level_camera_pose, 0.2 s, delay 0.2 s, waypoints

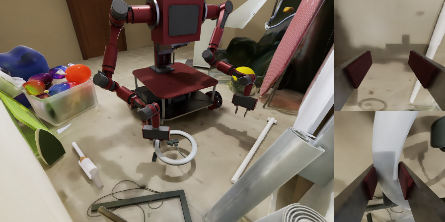R -62 764 728, 1 100 0, 99 -1 -12, 30. L 563 715 1011, 1 100 -1, 74 -1 -67, 61. Base. Camera 873, 0 56 83, 100 0 0
R485691432501600500599499488030 L641679503501600499574499433061 B500500500

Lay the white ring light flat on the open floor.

R485696435501600499600499506000 L641679503500600500574500433060
